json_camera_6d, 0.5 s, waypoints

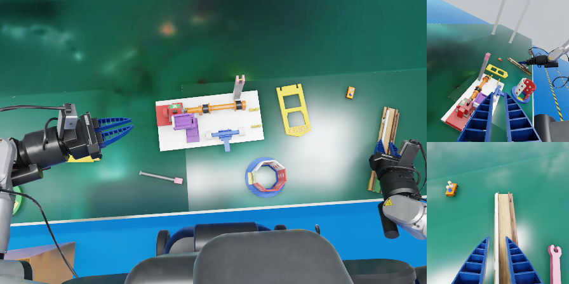R 541 8 1033, 20 -65 74, 97 26 -4, 26. L -213 -41 807, 93 -29 23, 37 77 -53, 17. Camera 1071, 0 -15 -99
{"right": {"position": [0.541, 0.008, 1.033], "rotation": [0.160, -0.719, -0.676, 0.966, 0.255, -0.042], "gripper": 0.026}, "left": {"position": [-0.213, -0.041, 0.807], "rotation": [0.027, -0.574, -0.818, 0.371, 0.766, -0.525], "gripper": 0.017}}

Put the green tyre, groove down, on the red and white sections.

{"right": {"position": [0.537, 0.023, 1.018], "rotation": [0.161, -0.723, -0.672, 0.966, 0.255, -0.043], "gripper": 0.026}, "left": {"position": [-0.212, -0.041, 0.807], "rotation": [0.027, -0.574, -0.818, 0.371, 0.766, -0.525], "gripper": 0.015}}
